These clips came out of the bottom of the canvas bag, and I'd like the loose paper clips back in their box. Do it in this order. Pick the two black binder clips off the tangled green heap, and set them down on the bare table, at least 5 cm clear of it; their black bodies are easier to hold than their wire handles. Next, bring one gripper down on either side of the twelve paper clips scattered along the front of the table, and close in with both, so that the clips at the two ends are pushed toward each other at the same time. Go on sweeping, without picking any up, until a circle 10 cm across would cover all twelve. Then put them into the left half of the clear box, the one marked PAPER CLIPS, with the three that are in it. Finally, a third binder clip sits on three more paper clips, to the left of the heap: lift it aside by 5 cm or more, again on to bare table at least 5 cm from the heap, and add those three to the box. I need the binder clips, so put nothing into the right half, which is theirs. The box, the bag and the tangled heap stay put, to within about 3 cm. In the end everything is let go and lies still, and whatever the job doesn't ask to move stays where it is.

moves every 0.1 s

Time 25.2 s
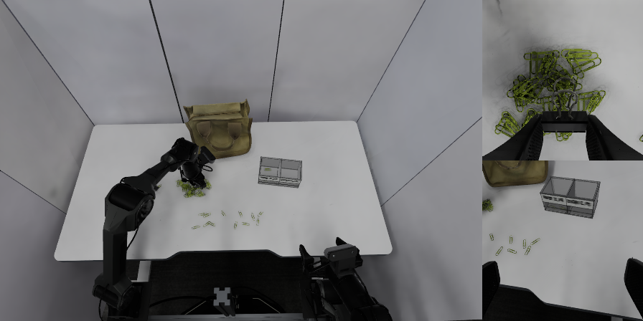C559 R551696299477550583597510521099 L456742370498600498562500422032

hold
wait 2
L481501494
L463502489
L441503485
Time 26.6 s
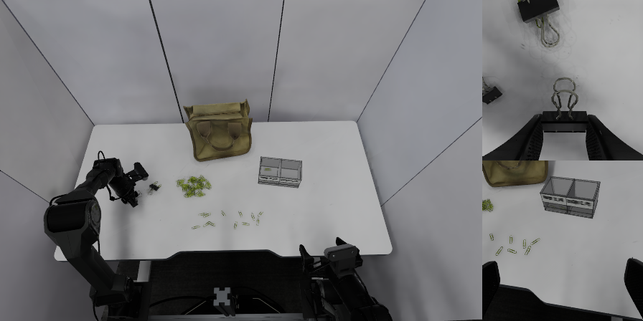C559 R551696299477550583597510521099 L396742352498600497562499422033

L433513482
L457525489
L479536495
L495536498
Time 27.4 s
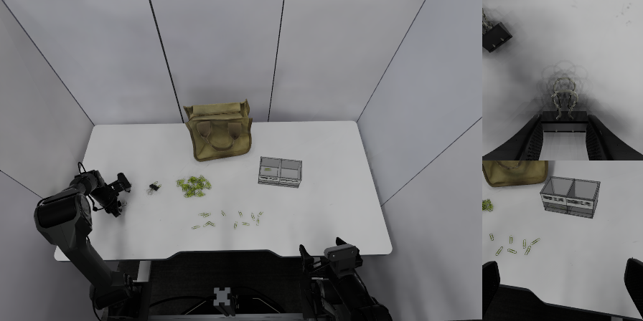C559 R551696299477550583597510521099 L382752349498600499561500421033

L500507498
L501507498
L501506498
L500503498
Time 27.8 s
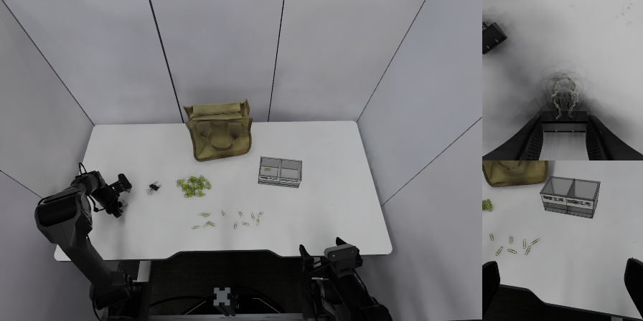C559 R551696299477550583597510521099 L383754348499600498561499421033

L500502499
hold
hold
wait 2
R500498512491500500500 L500499500500500501514
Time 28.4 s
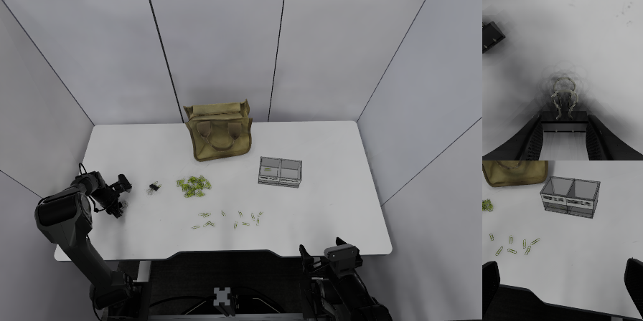C559 R551696299477552582597511521099 L383754348499600498562499421035

R500495523482501500500 L500500500500500501514
R497497542472502499500 L501481500500500501509
R495500557468503498500 L501462499
R490514567467503495500 L524458490501489501512
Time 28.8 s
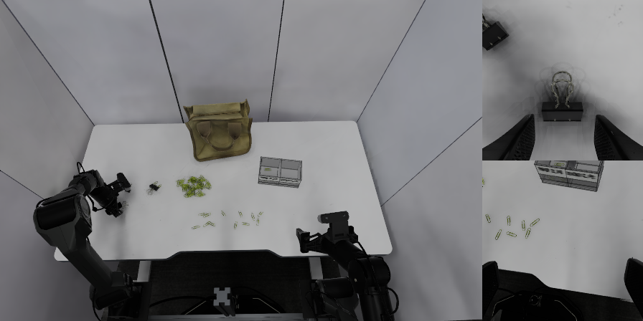C559 R549696312478577560597516516099 L383749348499600499563500422048

R485525571468503493500 L547463482501477502512
R484540566472503490500 L568476473501467502520
R482549560474502490500 L576485467500462501515
R480557550477501489500 L578488466500460502520
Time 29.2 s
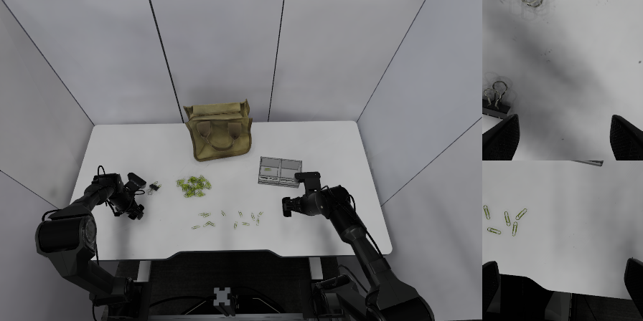C559 R543710332488595529599510509099 L405741340497600499585502448073

R480562544478501488500 L577488468501459502514
R482562535482500489500 L573488469501461502518
R484560528485500490500 L568488470501463502513
R489546519490500492500 L551490477501471502511
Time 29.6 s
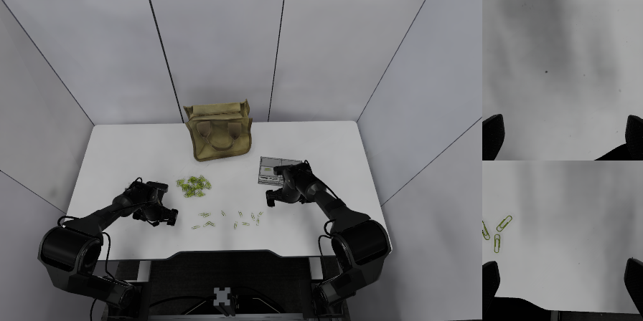C559 R537730342500600506600499508099 L430738331495600497599504487095

R493533514493500494500 L537492483501478502506
R497517508497500496500 L519493492501488502500
R499508505 L509493498502494501500
R500503503 L503494501
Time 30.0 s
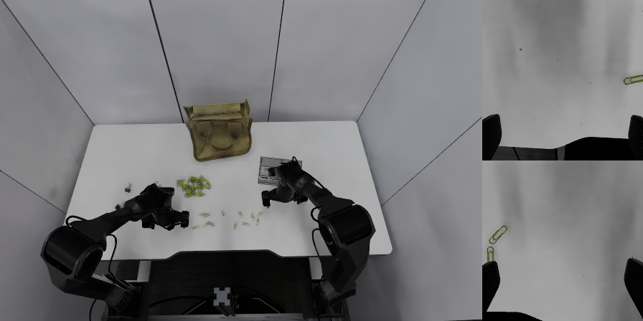C559 R535736344504600501600496509099 L436738327494600496600506502098

R501501503 L501495502
R501501503 L501495503
R501501503 L500495503
R501501502 L500495502
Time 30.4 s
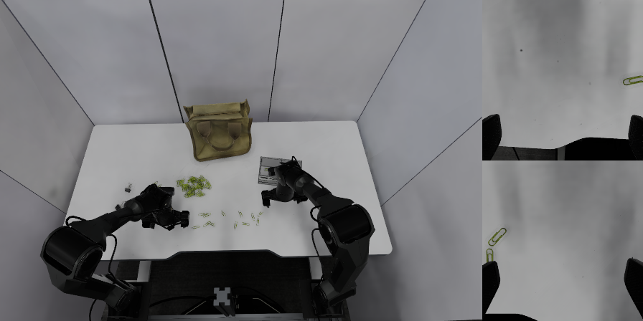C559 R535736345505600501600495509099 L436737328494600497600506502098

L501496501
L501498501
hold
hold
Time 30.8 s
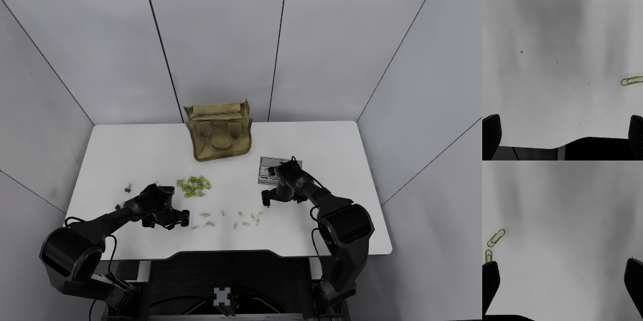C559 R535736345505600502600495509099 L437736328494600498600506502098

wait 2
R500518501 L499519500500502500500
R499537503500501500500 L499537501499503500500
R500546502500502500500 L499547501499504500500
R501546500 L498548501499504500500
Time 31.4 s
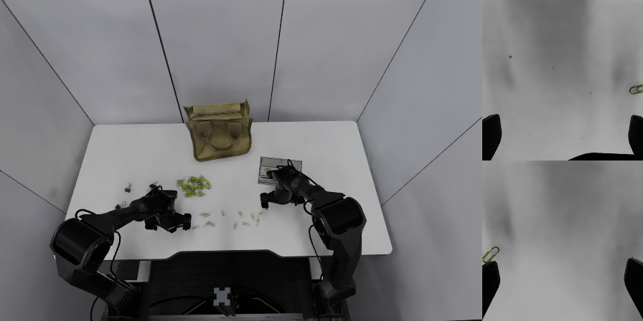C559 R535747346505600502600495508099 L437746328493600497600507499098

R502533499 L498536501
R502522498 L498526500
R502515497 L498519499
R502514497 L497517498
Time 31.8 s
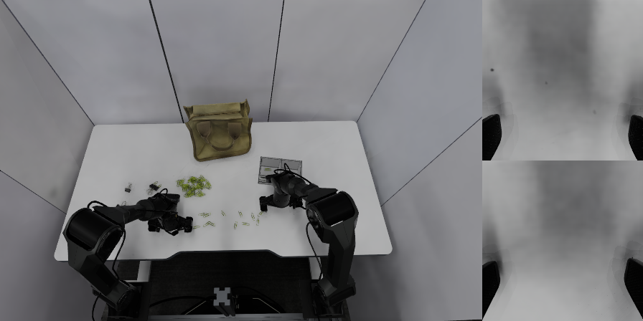C559 R534754347504600503600495507099 L437753329494600498600506497098

R502510496 L497513498
R503506496 L497509498
R503505496 L497507497
R502505496 L497506497
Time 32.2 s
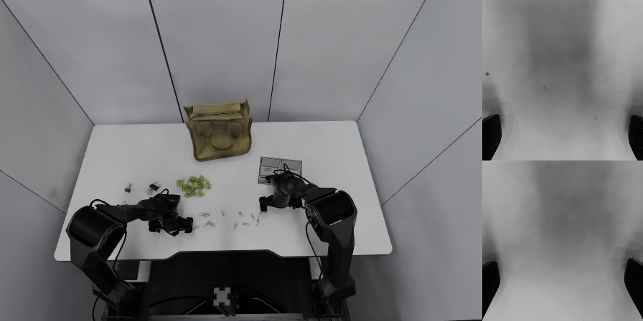C559 R534755347504600503600495507099 L437755329494600498600506497098

R502505495 L497506497
R502505496 L497506497
R503505496 L498504497
R503505496 L498504498
R503505496 L498504498
R503505496 L498503498
R502505496 L498503498
R502505495 L498504498
R502505496 L498504497
R503505496 L498503497
R503505496 L498503498
R503505496 L498504498
R502505495 L498504498
R502500495 L498499497
R503494496 L498494498
R503495496 L498495497
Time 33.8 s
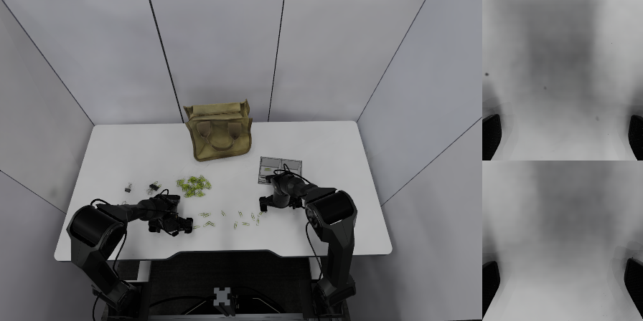C559 R534755347504600503600495507099 L437755329494600498600506497098

R503496496 L499496498
R497498494 L504498498
R492499491 L509500499500499500500
R487499489 L515500501500497500500
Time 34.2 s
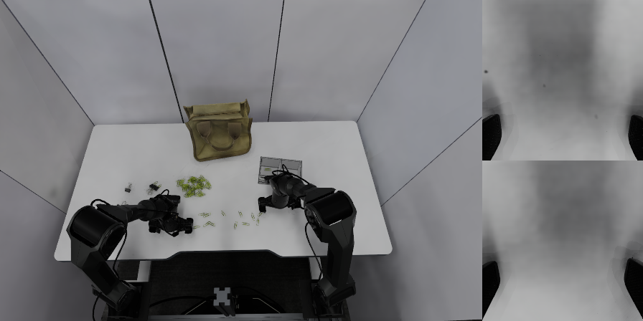C559 R533755346504600503600495507099 L437755328494600498600506498098

R484499487 L520499503500497500500
R482499487498500500500 L524499505500497500500
R480499486 L526499505500496500500
R478499487498500500500 L528499506499496500500
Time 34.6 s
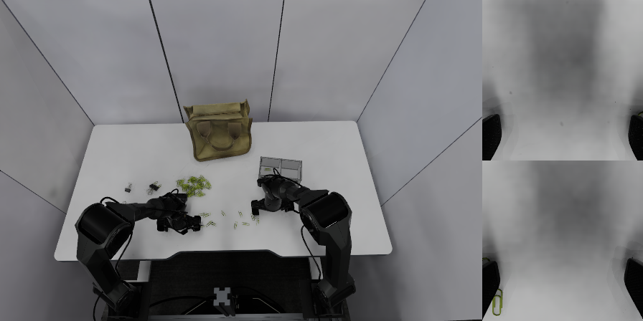C559 R526755344504600504600496509099 L445755330494600498600506501098

R476499488 L530499506499496501500
R475500490498500500500 L531499506499496501500
R475500492 L531499505499495500500
R476500494 L530499505499495500500
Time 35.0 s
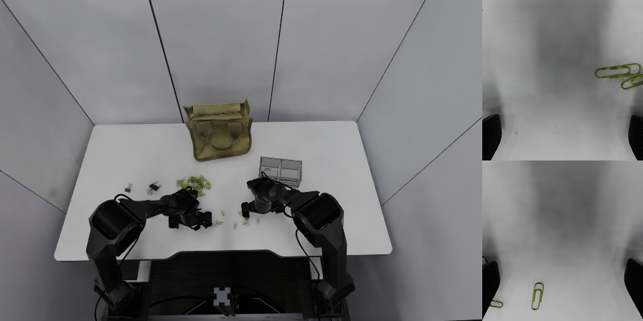C559 R517755342504600505599496511099 L454755333493600499600507504098

R477500495497500499500 L529499505499495500500
R479500497 L526499503499495500500
R482500498 L524500502498496500500
R486499498 L520500500498497500500
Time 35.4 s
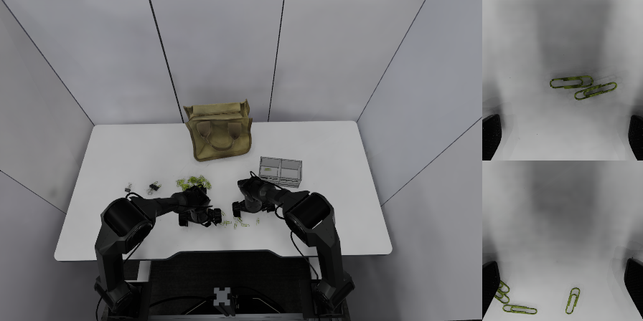C559 R509755343504600505599496512099 L462755336494600499599507508098

R489499497 L517500499498497500500
R494500496 L511499498
R499500495 L506500497
R502500494 L504500497
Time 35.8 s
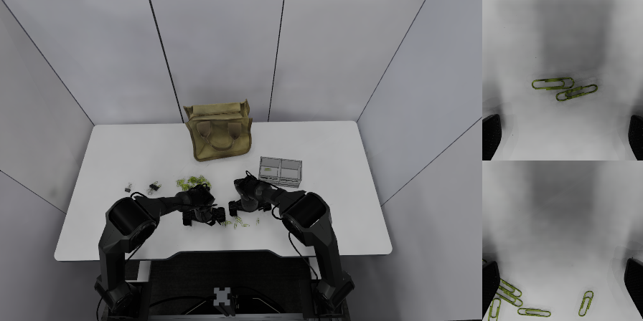C559 R507755344504600504599495512099 L464755336494600498599507510098

R502500494 L503500497
R514491491498502500500 L492491499
R526483487498503500500 L480483502499498501500
R547480477498504499500 L456479506499497501500
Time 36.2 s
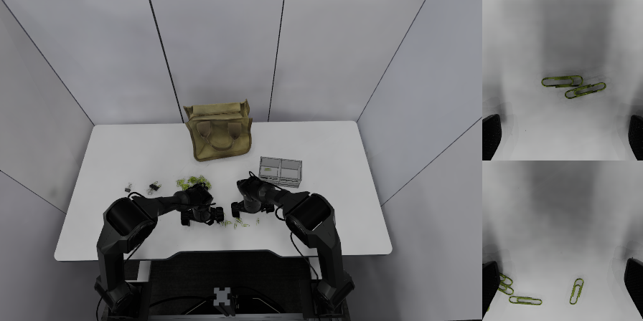C559 R511752341504600503599495510099 L461753336493600497599507511098

R564480472498506500500 L437478510500495500500
R559491474499506500500 L443489509500496500500
R544501480500504501500 L457499507
R522509491 L479506504
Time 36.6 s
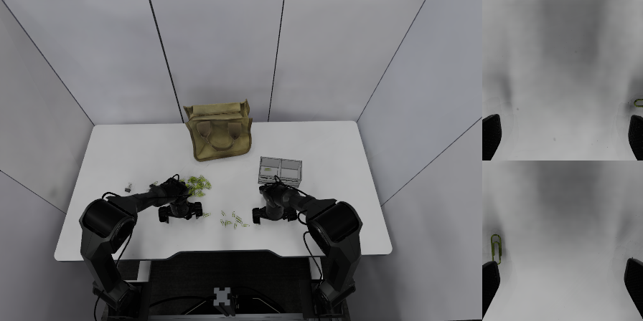C559 R529750333506600500600494504099 L443751338492599494598509517098

R509512497 L493509504
R503507501 L500505503
R503504500 L500503502
R504503499
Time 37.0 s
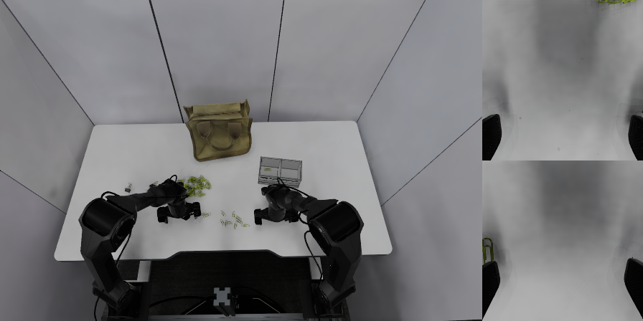C559 R529751333504600502600496504099 L443752339493600496598508517098

R504503498
R504503498
R504502498
R503502498
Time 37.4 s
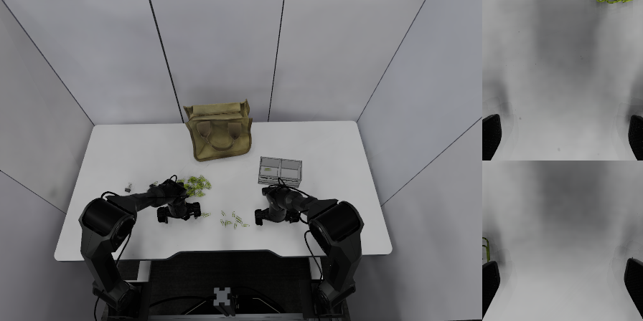C559 R530752333504600502600496504099 L443753339493600496598507516098

R502501499
hold
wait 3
R500505502500501500500 L500501504500505500500
R500511504500502500500 L500502507500510500500
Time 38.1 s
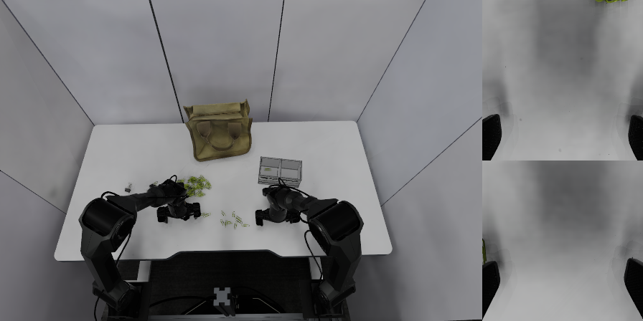C559 R530753333504600501600496504099 L442753339493600496599508513098

R500509504 L501506507500509500500
R499504503 L502509507501505499500
R499500503 L502507506
R499499502 L502503505
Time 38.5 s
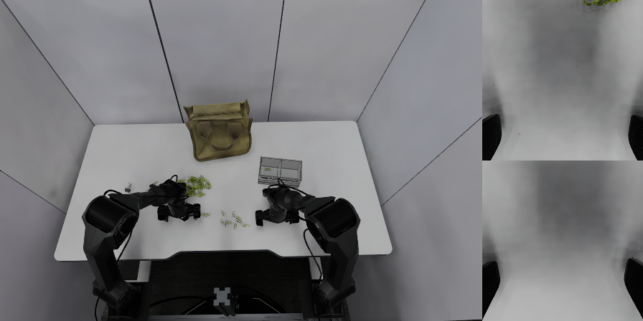C559 R530755333504600501600495503099 L442755340493600496600507506098

R493500500501502500500 L507502501
R487499498501504500500 L513502498500498500500
R480499497501505500500 L520501498500496500500
R475499496500506500500 L525501498500496500500
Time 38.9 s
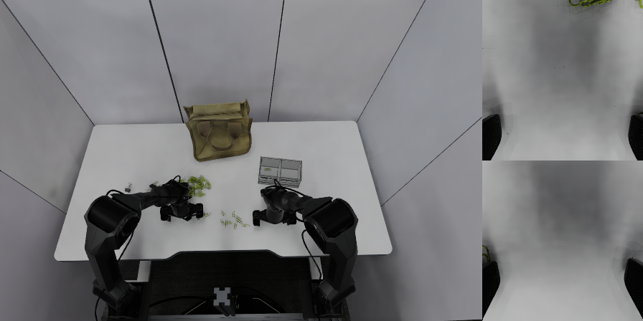C559 R527755332504600502600496499099 L446755340494600497599506508098

R471499494500507500500 L529501498500496500500
R469499493500508500500 L531501498499495500500
R468499492499509500500 L531501496499495501500
R468499492498509500500 L531501494498495501500
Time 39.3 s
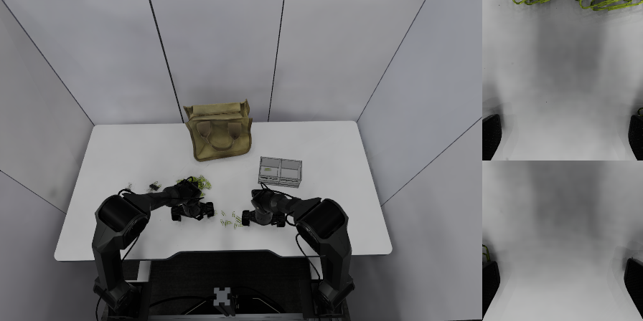C559 R517755332504600503600496491099 L455755341494600498599506512098

R470499494498509500500 L529501491498495501500
R472499495498509499500 L528501488498495501500
R477499496498508499500 L523502486498496501500
R481499496498506499500 L519502485498496500500
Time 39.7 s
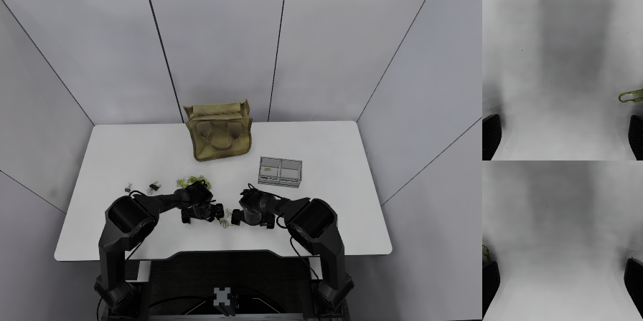C559 R508755332504600503598496483099 L464755339494600498599506515098

R488499496498504499500 L512502488498497501500
R494499496498503500500 L507502491
R497499495 L504502494
R498499495 L502502495
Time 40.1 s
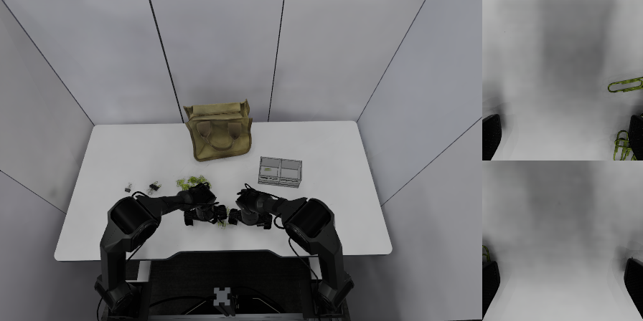C559 R506755331504600502598496481099 L466755337494600498598506517098

R495491499498499500500 L495491497
R492482502499498500500 L488480499
R472478509499493501500 L468469503
R454477515500488503500 L451460507
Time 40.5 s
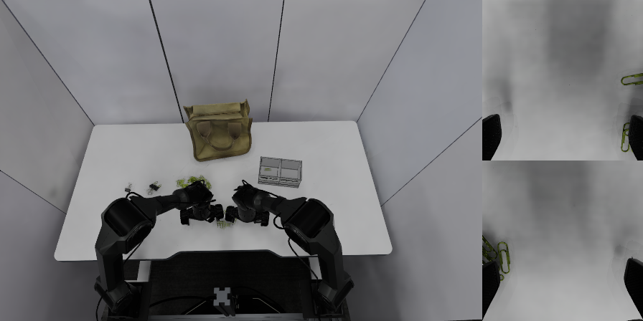C559 R501751334504600502599497484099 L460750337492600496598508517098

R446480517500486504500 L439468522500511498490
R450484514499487503500 L437479534500521498490
R463489508499490502500 L439488545501529497484
R474491504499492501500 L441492549501531497488
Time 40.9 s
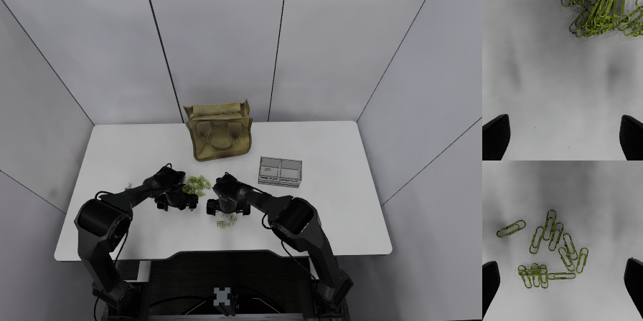C559 R486746340499600503600501497099 L440744348494600496600506496082

R486495500499495500500 L443492553501531497484
R493496498499497500500 L443495553501531497489
R497497497 L447496547500529498486
R498498497 L451496543500527498491
